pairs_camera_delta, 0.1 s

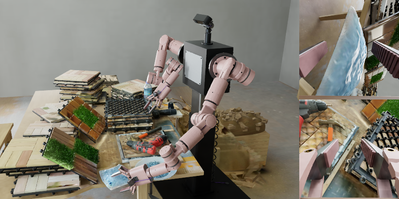R -10 64 1969, -61 79 -2, -65 -49 58, 44. L -161 407 1512, -83 37 42, -46 -87 -16, 80. Camera 908, 0 -94 -34

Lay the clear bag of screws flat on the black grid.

R: position x=-27 y=-42 z=+40 rotation rx=+0.6 ry=+4.4 rz=-3.3 grip=+1 | L: position x=-6 y=-2 z=+5 rotation rx=+0.1 ry=+0.4 rz=+0.1 grip=-26
